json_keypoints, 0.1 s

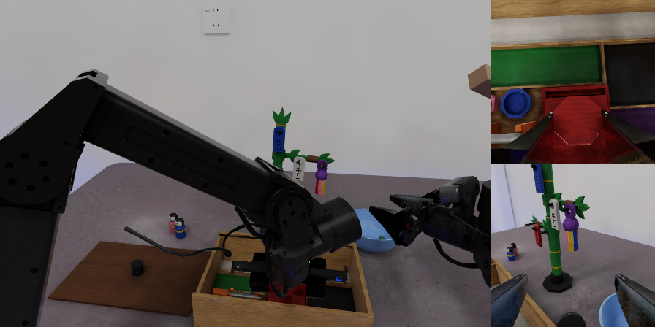R 389 -192 171, 64 77 -4, 77 -64 -5, 75. L 254 -19 71, 49 0 -87, 0 -100 0, 38. Camera -195 -17 478, 92 14 -38, 15 -99 0
{"right": {"points": [312.4, -283.8, 175.9, 352.5, -161.2, 173.4, 425.5, -222.0, 168.4]}, "left": {"points": [194.7, -19.0, 175.0, 253.7, -48.0, 70.6, 253.6, 9.7, 70.5]}}

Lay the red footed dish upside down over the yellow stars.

{"right": {"points": [312.2, -283.7, 175.6, 351.9, -160.6, 173.2, 425.8, -222.3, 168.0]}, "left": {"points": [187.1, -18.5, 171.0, 253.9, -42.0, 71.4, 254.2, 4.3, 71.4]}}
